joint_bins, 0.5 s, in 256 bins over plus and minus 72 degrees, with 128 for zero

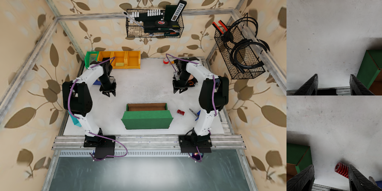R joints 11 112 91 -79 -9 3, 316 -218 109, -20 13 -97, 10 -98 -15, 40. L joints -8 108 86 -80 8 -8, 295 242 114, -22 -9 -97, 3 -100 9, 39. Camera -114 -4 840, 49 3 -87, 0 -100 -4

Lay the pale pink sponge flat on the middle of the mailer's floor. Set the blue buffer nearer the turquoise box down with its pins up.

117 136 140 133 128 110 221 141 136 139 130 126 142 200
